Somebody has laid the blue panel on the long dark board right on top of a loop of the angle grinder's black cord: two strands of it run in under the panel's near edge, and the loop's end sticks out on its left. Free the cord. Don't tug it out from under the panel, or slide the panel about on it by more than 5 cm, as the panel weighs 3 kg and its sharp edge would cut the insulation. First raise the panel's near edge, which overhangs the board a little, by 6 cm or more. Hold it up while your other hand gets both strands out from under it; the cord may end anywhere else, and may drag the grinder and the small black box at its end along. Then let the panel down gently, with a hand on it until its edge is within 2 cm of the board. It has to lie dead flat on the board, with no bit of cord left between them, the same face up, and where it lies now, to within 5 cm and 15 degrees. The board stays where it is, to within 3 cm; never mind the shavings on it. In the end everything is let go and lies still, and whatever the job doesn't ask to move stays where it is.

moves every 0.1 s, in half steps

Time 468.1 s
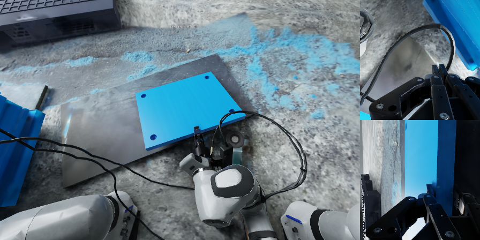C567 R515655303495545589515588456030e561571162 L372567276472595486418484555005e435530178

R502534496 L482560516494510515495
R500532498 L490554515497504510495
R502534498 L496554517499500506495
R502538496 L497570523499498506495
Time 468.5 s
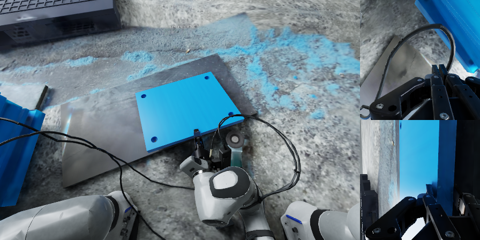C567 R515660302495545589515588456031e560575161 L371580280466593485421480558005e435529178

R502528498 L496550517
R502524500 L496544517500496502495
R502528500 L496550521502494502495
R504538498 L497572529502494502495
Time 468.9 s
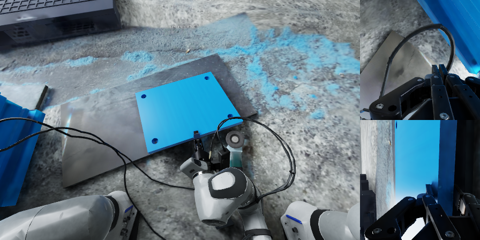C567 R515664302495545589515588456032e560578161 L370589283466593484419479555005e434528181

R504528500 L498550520
R502522500 L498542516502494502495
R502520502 L498550520504492502495
R502528500 L498572531504492502495
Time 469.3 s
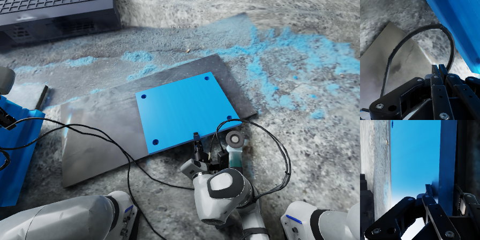C567 R515668301495545589515588456033e559582161 L371602289466593485417478551005e432524186

R504522500 L496550521502494502495
R504516502 L496542519502492500495
R504514502 L497548523504490500495
R504520502 L498570532504490500495
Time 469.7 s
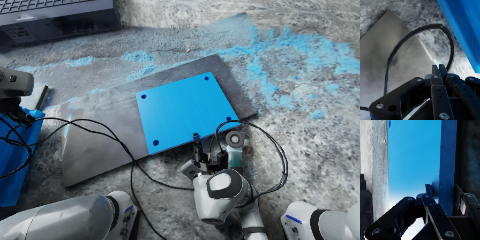C567 R515670301495545589515588456033e558584161 L370611293467593485414477545005e431521192

R504518502 L499548522502494500495
R504512502 L496542521504492500495
R504508502 L497548525506488499495
R504510502 L498570532504488498495
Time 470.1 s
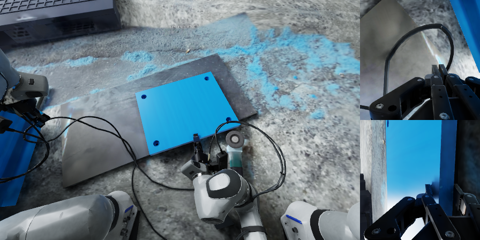C567 R515672301495545589515588456033e558585161 L370624299469594485410476538005e428517203

R504510502 L499548524502492498495
R504508500498502500514 L499538524504492498495
R504506500498500500513 L499544526506488497495
R504506500498500500513 L498568534506486497495
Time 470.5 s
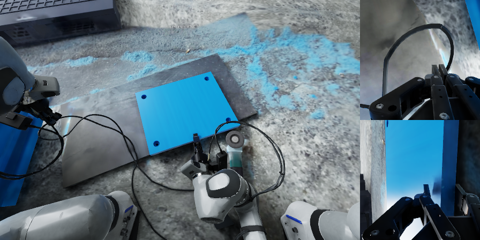C567 R515673302495546589515588456042e558586161 L370634305472595485407477530005e425515214

R504506498498500500508 L497548527504490500495
R503502494500502500509 L497538527504490498495
R503502494500502500509 L499544528506486497495
R503504492500500500508 L499566538505486495495
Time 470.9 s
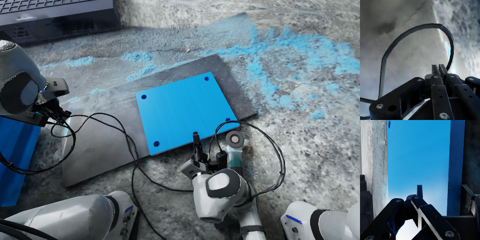C567 R515672302495545589515589456056e558586161 L370642310475596486405478522005e422515225

R505512491 L497548529504492498495
R503512496 L497536527503490496495
R500508498 L498540531505484495495
R498506498 L497564541505482495495
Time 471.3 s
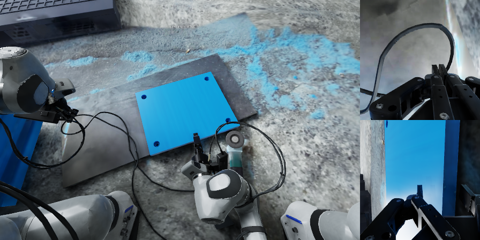C567 R515673301495546589515588455056e558586161 L370654317479597487402480510005e419516239

R502504500 L498544531504490498495
L499534528503490496495
L498536531505484493495
L497556539505484493495
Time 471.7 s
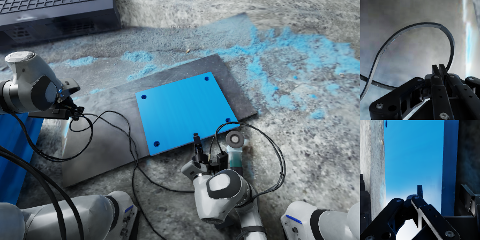C567 R515674301495546589515588455056e558586161 L369661323483598488401483501005e416519249

L496546531504490498495
L499524522504492498495
L498516518502490498495
L498524518502492496495
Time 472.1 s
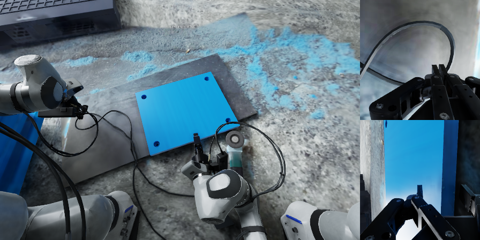C567 R515674301495546589515588455056e558586161 L369669328486598489401485492005e414523259

L498524518502494498495
L499514512502496498495
L499506506502496498495
L499508508
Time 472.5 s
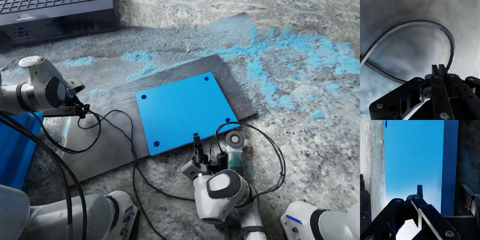C567 R515674301495546589515588455056e558586161 L368672331488599489402487489005e413526263

L499510508502496498495
L499512510
L499512510502496498495
L499508508
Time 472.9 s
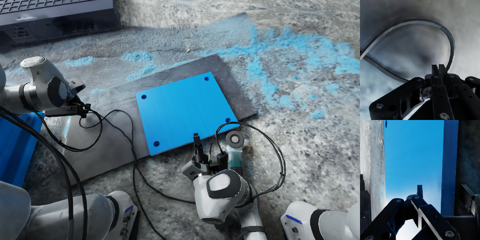C567 R515674301495546589515588455056e558586161 L368674332489599490402488486005e412527265

L498504502
hold
hold
hold
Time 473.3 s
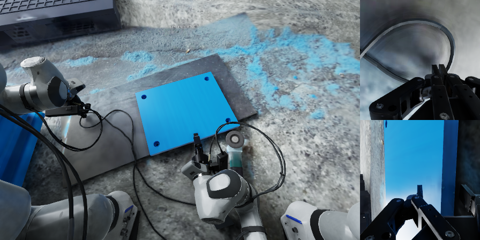C567 R515674301495546589515588455056e558586161 L368675333489599490402488486005e412527265

hold
hold
hold
hold
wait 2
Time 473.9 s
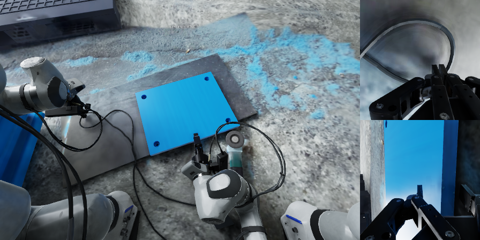C567 R515674301495546589515588455056e558586161 L368675333489599490402488486005e412527265

R499498494 L502498500500500500517
R501498488 L502498500500500500517
R501494474 L502498500500500500531
R504490465 L500496500500500500522
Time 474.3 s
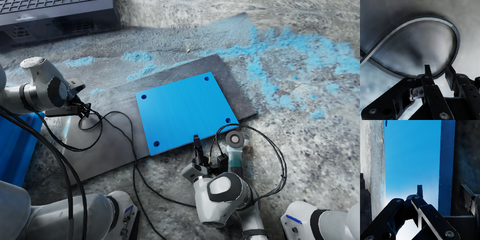C567 R515673298494546589515588456056e560584159 L368675333489599490402488486030e412527265

R504478453 L500486500500500500515
R506470451 L500476500500500500506
R505456459 L504458500498500500508
R505448471 L506446501498500500506
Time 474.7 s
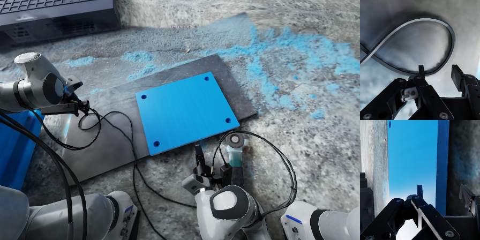C567 R515668289494545589515589456056e567577154 L368670333489599490402488486042e413525262

R503442488 L515424504500500500513
R503440492 L521412508500500500509
R503454496 L523430503498500500506
R504468498 L519456504
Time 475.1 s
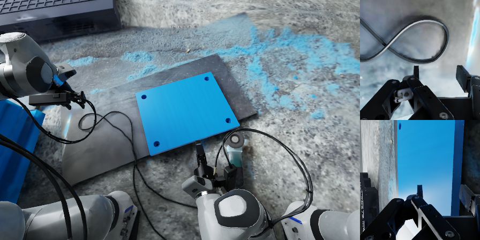C567 R516656287494546589515588456056e573567153 L372653334489599490402488486056e417520251

R502486500 L508488503
R500496502 L502496504
R502500500
hold
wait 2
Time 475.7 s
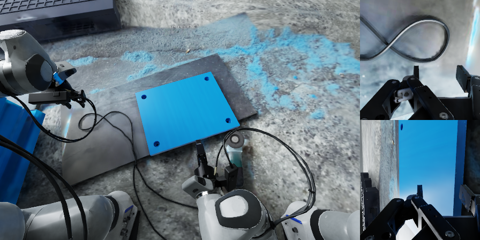C567 R516655287494546589515588456056e574566153 L373652334489599490402488486056e417519250

hold
hold
hold
hold
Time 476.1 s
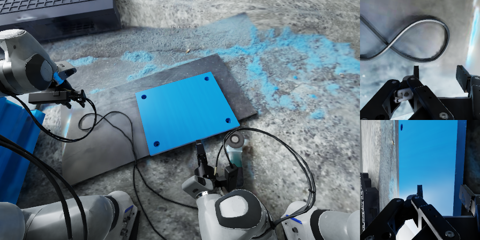C567 R516655287495546589515588456056e574565153 L373652334489599490402488486056e417519250

hold
hold
hold
hold
